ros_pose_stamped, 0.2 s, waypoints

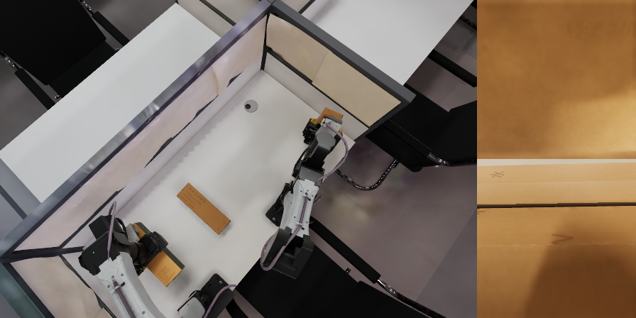R 80 -496 142, 24 -89 -38, -97 -26 0, 66. L 216 201 160, -20 0 -98, -1 -100 1, 66. Camera 75 -30 1009, 17 -19 -97, -74 -67 0
right_pose: {position: {x: 0.0804, y: -0.4957, z: 0.1418}, orientation: {x: 0.659, y: -0.505, z: 0.442, w: 0.340}}
right_gripper: {position: 0.0656}
left_pose: {position: {x: 0.2165, y: 0.2014, z: 0.1599}, orientation: {x: 0.995, y: -0.004, z: -0.099, w: 0.002}}
left_gripper: {position: 0.0656}

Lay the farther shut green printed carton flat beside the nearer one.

right_pose: {position: {x: 0.0804, y: -0.4957, z: 0.1458}, orientation: {x: 0.662, y: -0.505, z: 0.440, w: 0.336}}
right_gripper: {position: 0.0599}
left_pose: {position: {x: 0.2167, y: 0.2014, z: 0.1596}, orientation: {x: 0.995, y: -0.004, z: -0.098, w: 0.002}}
left_gripper: {position: 0.0632}
